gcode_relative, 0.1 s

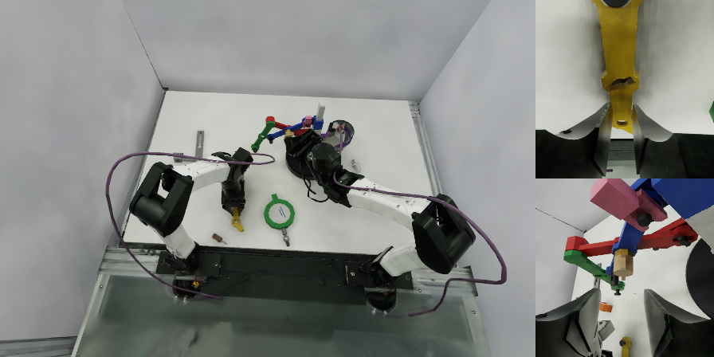R 360 -13 206, 91 33 -23, 7 -70 -71, 46. L 189 175 19, -3 -4 -100, 8 -100 4, 20. Camera -159 42 930, 47 3 -88, 6 -100 0

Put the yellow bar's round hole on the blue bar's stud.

T1 G91 G1 X5.6 Y2.1 Z-3.0 A-0.1 B0.2 C-0.1 S47.0
T2 G91 G1 X0.0 Y0.0 Z0.0 A0.0 B0.0 C0.0 S0.0
